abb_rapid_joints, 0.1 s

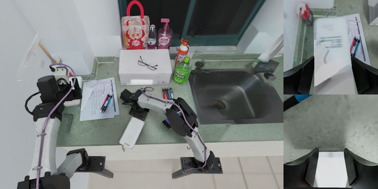R joints 52 129 100 -58 15 76, 272 25 19, 22 -12 -97, -41 -91 2, 52. L joints 12 58 59 -33 6 4, 307 358 264, 85 7 -52, 8 -100 0, 73. Camera -115 4 920, 52 1 -85, 1 -100 0
T_ROB_R: MoveAbsJ [52.0,129.5,100.0,-58.3,14.5,75.9], vmax, fine, tool0;
T_ROB_R: g_MoveTo 52.1;
T_ROB_L: MoveAbsJ [11.9,57.6,59.2,-33.0,6.1,3.7], vmax, fine, tool0;
T_ROB_L: g_MoveTo 73.0;

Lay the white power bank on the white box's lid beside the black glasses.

T_ROB_R: MoveAbsJ [55.9,129.6,100.5,-58.5,14.5,75.8], vmax, fine, tool0;
T_ROB_R: g_MoveTo 50.8;
T_ROB_L: g_MoveTo 58.0;
